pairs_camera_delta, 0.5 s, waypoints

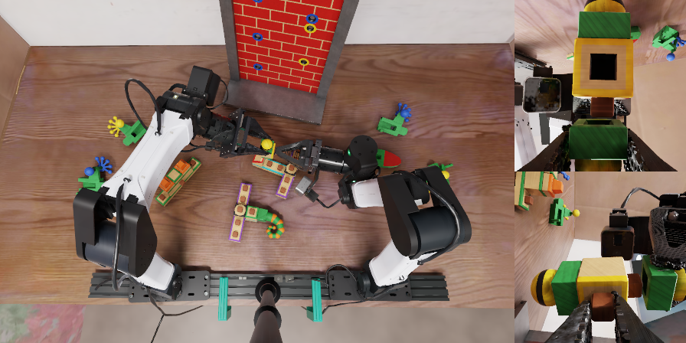R 56 -48 767, -98 -18 10, -6 -19 -98, 13. L 17 -60 724, 85 26 45, 20 -96 18, 28. Camera 873, -1 -34 -94

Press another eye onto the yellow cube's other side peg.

R: position x=+0 y=+0 z=+0 rotation rx=+0.0 ry=+0.0 rz=-0.1 grip=-13 | L: position x=+0 y=-1 z=+7 rotation rx=+0.0 ry=+0.8 rz=+0.5 grip=-11
